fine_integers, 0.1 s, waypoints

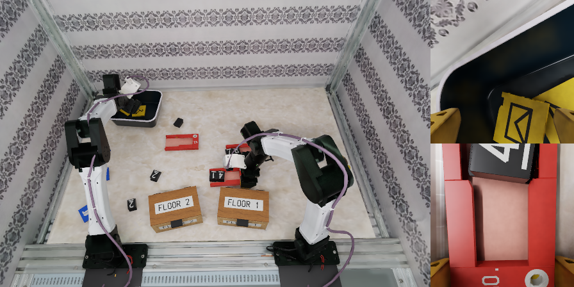R 279 -119 16, -2 34 -94, 100 6 0, 70. L 634 362 68, 72 6 -69, -36 -82 -44, 70. Camera -167 -41 893, 56 2 -83, -1 -100 -3
27888,-11914,1572,-19675,-20826,-3441,6999,63374,36173,6755,-25418,7565,-10525,7008

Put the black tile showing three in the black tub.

27889,-11923,1592,-19666,-20838,-3458,6110,61374,36194,8755,-26294,7209,-9626,7056
